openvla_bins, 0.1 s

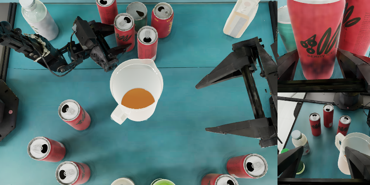R 107 21 427, -85 28 45, -17 -95 27, 64. L -46 -167 827, 85 -40 35, 50 83 -25, 55. Camera 807, -1 -28 -96

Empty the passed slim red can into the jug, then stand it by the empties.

128 128 128 128 128 128 255 128 128 128 130 128 128 255
